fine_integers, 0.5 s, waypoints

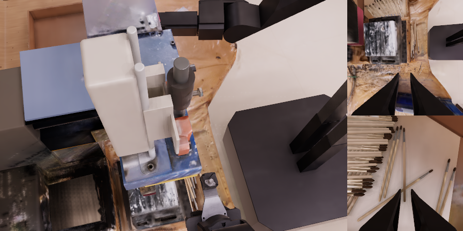R 653 -314 29, 58 4 -81, 35 -92 20, 22. L 522 290 302, 12 -41 -90, -99 0 -13, 24. Camera 602 386 1019, -9 -43 -90, -98 21 0
65302,-31370,2872,28450,6168,9308,2171,52152,28960,30154,20027,-20626,5744,2371

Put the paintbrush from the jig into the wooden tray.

62424,-31801,8233,28345,6116,9549,2941,52151,28955,30152,20017,-20634,5742,2387
